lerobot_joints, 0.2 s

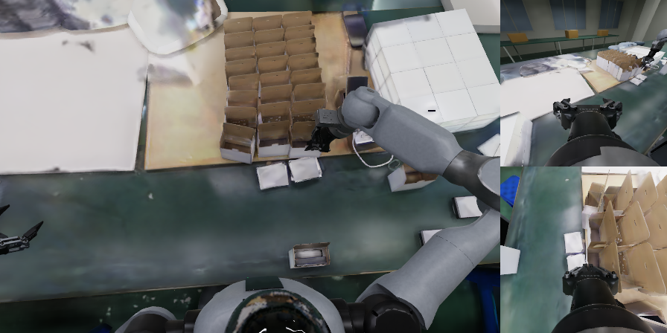R joints -147 -40 93 91 41 -27 -55, 484 -188 85, 1 34 -94, 100 -4 0, 2. L joints 135 -40 -114 -92 -40 24 76, 306 584 257, 73 -40 -56, -48 -88 0, 102. Camera 96 24 1178, 30 -2 -95, -8 -100 0
{"right_j1.pos": -146.9, "right_j2.pos": -40.1, "right_j3.pos": 92.8, "right_j4.pos": 91.2, "right_j5.pos": 40.9, "right_j6.pos": -26.9, "right_j7.pos": -54.7, "right_grip.pos": 2, "left_j1.pos": 134.6, "left_j2.pos": -39.9, "left_j3.pos": -113.7, "left_j4.pos": -91.7, "left_j5.pos": -40.4, "left_j6.pos": 23.6, "left_j7.pos": 76.0, "left_grip.pos": 100}

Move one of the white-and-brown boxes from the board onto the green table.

{"right_j1.pos": -146.4, "right_j2.pos": -37.9, "right_j3.pos": 92.8, "right_j4.pos": 95.0, "right_j5.pos": 39.8, "right_j6.pos": -27.4, "right_j7.pos": -50.8, "right_grip.pos": 0, "left_j1.pos": 134.6, "left_j2.pos": -39.9, "left_j3.pos": -113.7, "left_j4.pos": -91.7, "left_j5.pos": -40.4, "left_j6.pos": 23.6, "left_j7.pos": 76.0, "left_grip.pos": 100}
